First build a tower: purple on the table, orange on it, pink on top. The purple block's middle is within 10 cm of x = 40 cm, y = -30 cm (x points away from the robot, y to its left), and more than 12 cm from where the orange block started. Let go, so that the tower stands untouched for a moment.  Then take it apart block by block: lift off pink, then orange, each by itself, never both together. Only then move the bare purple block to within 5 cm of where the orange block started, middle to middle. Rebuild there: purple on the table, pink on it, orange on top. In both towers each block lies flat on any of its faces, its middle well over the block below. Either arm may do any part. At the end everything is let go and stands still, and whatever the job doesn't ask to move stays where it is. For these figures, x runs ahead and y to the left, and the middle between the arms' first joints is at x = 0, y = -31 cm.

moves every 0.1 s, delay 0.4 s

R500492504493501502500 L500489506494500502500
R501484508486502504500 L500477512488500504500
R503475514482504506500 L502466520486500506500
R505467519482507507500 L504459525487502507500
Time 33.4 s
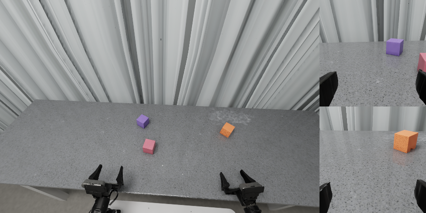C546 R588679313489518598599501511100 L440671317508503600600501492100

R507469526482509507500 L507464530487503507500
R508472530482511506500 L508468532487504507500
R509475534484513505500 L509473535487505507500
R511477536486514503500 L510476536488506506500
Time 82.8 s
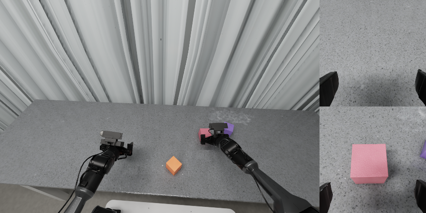C546 R573675360499573569600499502099 L452660342513564576599499484098

hold
hold
hold
hold
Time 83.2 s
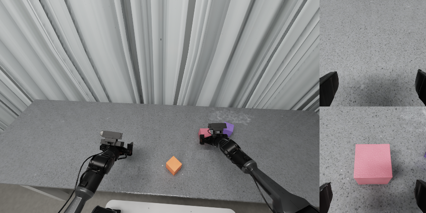C546 R572676361498573568600500503099 L452660342513564576599499484098

R500505512
R499510523
R499514530
R500513533
R501515529
R502516525503501500500
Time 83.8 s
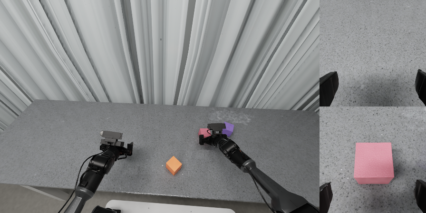C546 R572679363498574567600500503099 L452660342513564576599499484098

R502513519503501501495
R502509515503502501495
R503501509503502501460
R504496505502502501460
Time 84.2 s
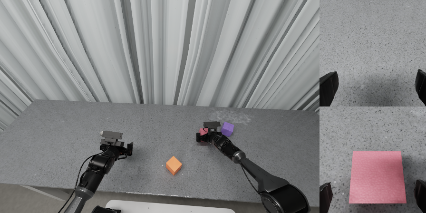C546 R571688371498575566600499504099 L452660342513564576599499484098

R504493502502501500462
R504493501502501500481
R504493501501502500489
R504493501501502500489
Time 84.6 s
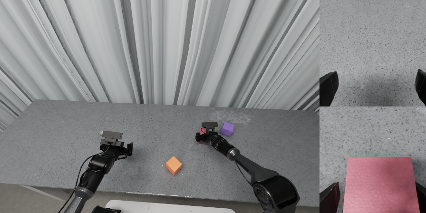C546 R571692375498574567600500504061 L452660342513564576599499484098

R504494500501501500489
R505480500
R505467499501502500490
R511461494501506500490
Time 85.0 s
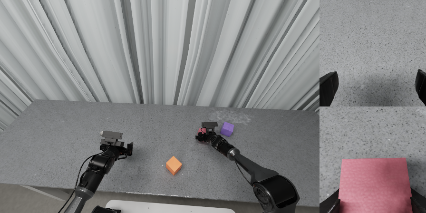C546 R571692375498574567600499504054 L452660342513564576599499484098

R516461488501510500490
R524468482501514500490
R528474479501517501490
R530477479501518500490
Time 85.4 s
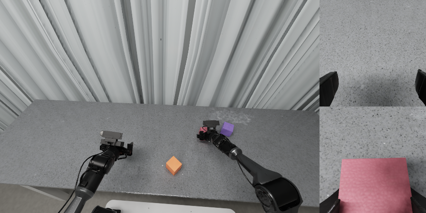C546 R573686374500574567600499501054 L452660342513564576599499484098

R532481478500518499490
R531484478499517499490
R528487480499515498490
R525490483499513498490
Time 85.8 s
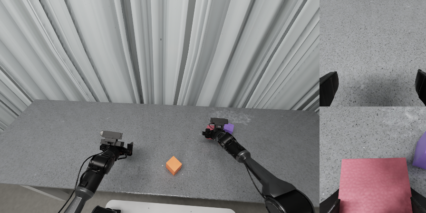C546 R581675368511573567599501483054 L452660342513564576599499484098

R518493490499508497490
R516495492499507497490
R514495493499506497490
R515494494500506497490
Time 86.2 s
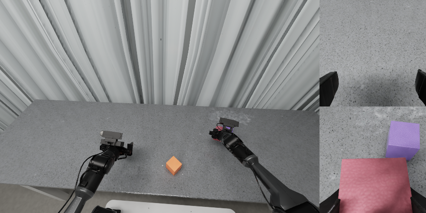C546 R588671362521573565595502468054 L452660342513564576599499484098

R514494495500506497490
R513494495499505497490
R513495495499505496490
R512495496499505496490
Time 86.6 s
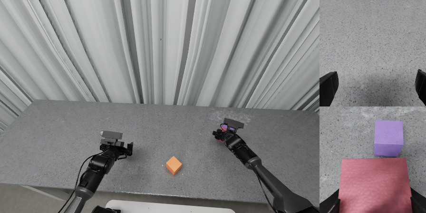C546 R592669359526574563592502460054 L452660342513564576599499484098

R512495496499505497490
R510496498499503497490
R508497499500502496490
R506499500499501496490
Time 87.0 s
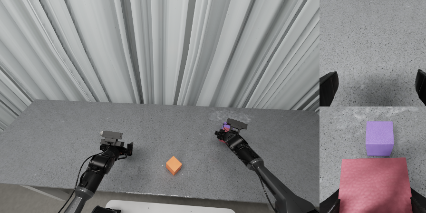C546 R595667357529574561590502455054 L452660342513564576599499484098

R505500500499501497490
R505500500499501496490
R505500500499501496490
R504500500499500497490
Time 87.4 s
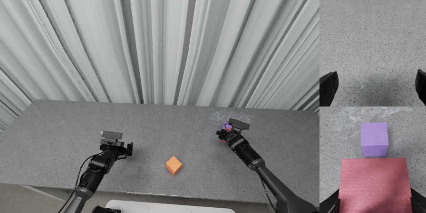C546 R596666356530573561589502454054 L452660342513564576599499484098

hold
hold
hold
R506502513
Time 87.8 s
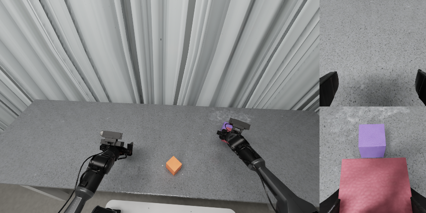C546 R597666356532573560588500453054 L452660342513564576599499484098

R512503525
R516504533
R516504536
R515503537
R515502537
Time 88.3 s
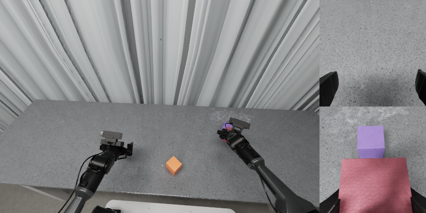C546 R599666359534573560588498452054 L452660342513564576599499484098

R515500536502499502490
R515499536502499502490
R512499532503499502490
R510499529503498502490
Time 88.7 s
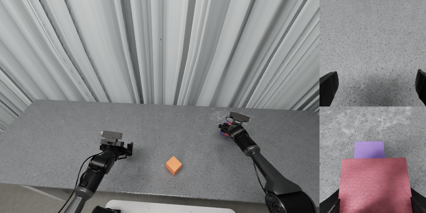C546 R606669371534574558588497452054 L452660342513564576599499484098

R506501521504498503490
R503503515504499503490
R500502509505499503490
R498501505505499503490
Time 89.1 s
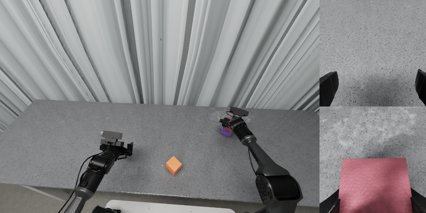C546 R611672380535575557588495452054 L452660342513564576599499484098

R498499503505499502490
R498500501504500502490
R499498500504500502527
R498497499503500502527
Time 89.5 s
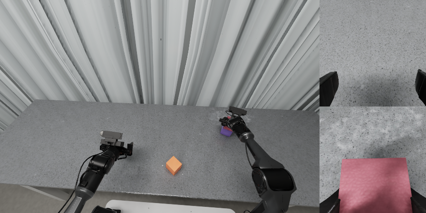C546 R613677385534575557588496453054 L452660342513564576599499484098

R498496499503500502517
R498494499503500503500
R497494499503499503500
R497494499503499503500
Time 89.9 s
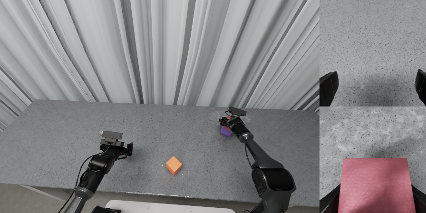C546 R613678385534574558588496453078 L452660342513564576599499484098

R498494499503500502500
R493489488503500502520
R487486476502500501520
R482485469501500501510
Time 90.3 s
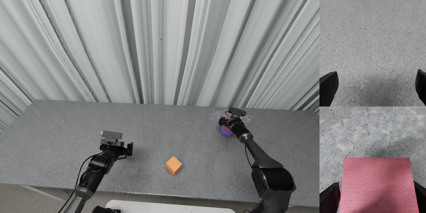C546 R613678385533574558588497453079 L452660342513564576599499484098

R480485467
R479489466499499499500
R479492465499498499500
R477496467498494499500
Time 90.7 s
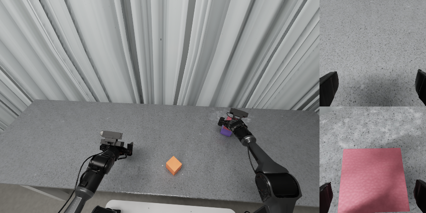C546 R610674379532573560588500453099 L452660342513564576599499484098

R474500469498492499500
R470504472498488498500
R467508474497486498500
R465510477497484499500
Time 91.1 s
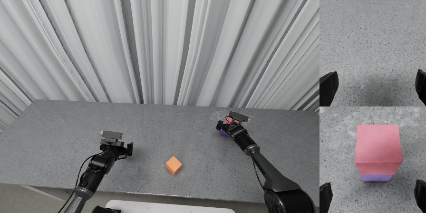C546 R602669368529572563590501456099 L452660342513564576599499484098

R464510478498483499500
R463511479498483499500
R463511479498483499500
R463511479498483499500
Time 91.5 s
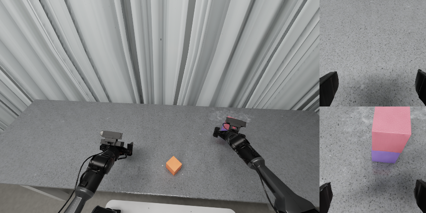C546 R592668359521572566595500469099 L452660342513564576599499484098

R462512479498483499500
R462512479498482499500
R461512479498482499500
R461512479498482499500
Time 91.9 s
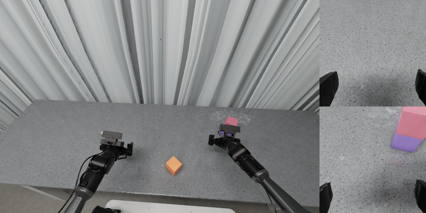C546 R581669351508572569599500487099 L452660342513564576599499484098

R461512479498483499500
R461512479498483499500
R461513478497483499500
R460513478497483499500
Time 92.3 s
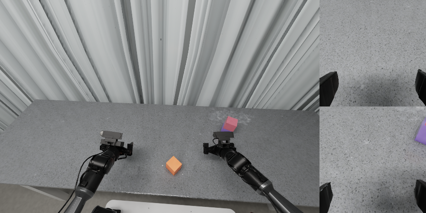C546 R569670343495571570600500507099 L452660342513564576599499484098

R460513478497483499500
R460513478498483499500
R460513477498482499500
R460513477498482499500
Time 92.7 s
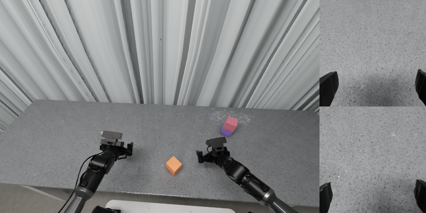C546 R558671335482571568597500525099 L452660342513564576599499484098

R460512477498483499500
R471511485498488499500
R474511486498489499500
R474512486497489498500
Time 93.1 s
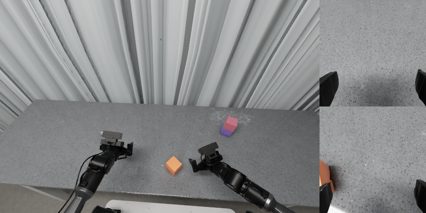C546 R547672327470571563590500543099 L452660342513564576599499484098

R473512485497489498500
R479512490497492498500
R480512493498494498500
R481512494498494498500
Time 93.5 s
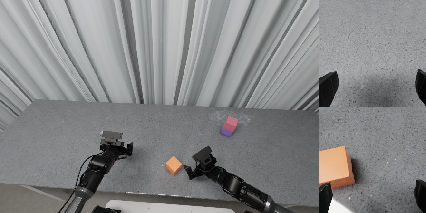C546 R539673322462571559584500554099 L452660342513564576599499484098

R481511493497494499500
R483511494498495499500
R484511495498495498500
R484511495497495498500
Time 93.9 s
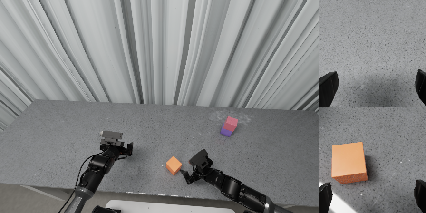C546 R535673318458571556580499561099 L452660342513564576599499484098

R484511496497495498500
R484510496498495499500
R486509497498496499500
R488508498498498499500
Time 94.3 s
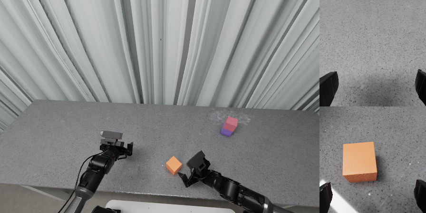C546 R532674316455571554577499564099 L452660342513564576599499484098

R490509499498498499500
R491509500497499499500
R491509501
R492509501
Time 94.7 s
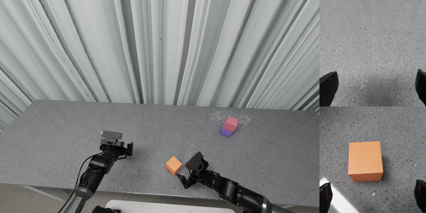C546 R530674315454571553575500566099 L452660342513564576599499484098

R493506501
R495501500
R497499500
R498499500
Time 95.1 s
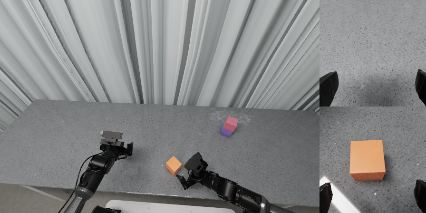C546 R530676315454573551575500567099 L452660342513564576599499484098

hold
hold
hold
hold
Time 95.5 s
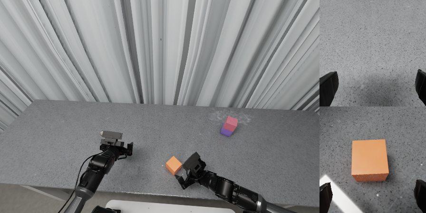C546 R528676315454573550574500567099 L452660342513564576599499484098

R491505508500499500500
R482510516500498500500
R477515521
R476517522501498500500
R481520520
R485522518
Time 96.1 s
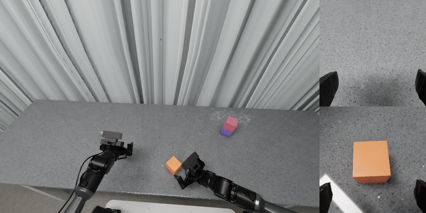C546 R525678317454574550573500568099 L452660342513564576599499484098

R490520513501500502495
R494518509501500502495
R500512505500501501460
R504506502500501500460
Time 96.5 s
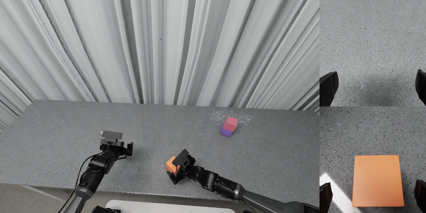C546 R518686323453574548571499570099 L452660342513564576599499484098

R506502501500501500462
R507501500499502500481
R507501500499502499485
R507501500499502499486
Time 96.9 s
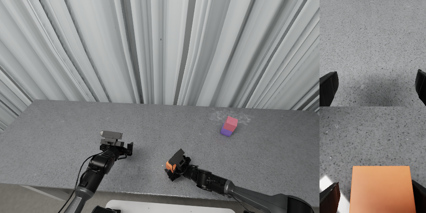C546 R515690326452573549571500571061 L452660342513564576599499484098

R507501500500501499486
R507487500500502499490
R507474500
R514467505500506500490
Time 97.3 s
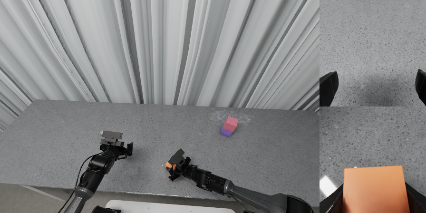C546 R515690326451573549571500571057 L452660342513564576599499484098

R518462509501509501490
R526468513501513502490
R531474515501515502490
R534478517501516502490
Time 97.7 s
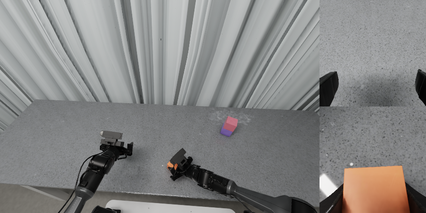C546 R518686326455574549573499568056 L452660342513564576599499484098

R535478518501516501490
R535478518502516501490
R535478518502516501490
R535478518502517500490
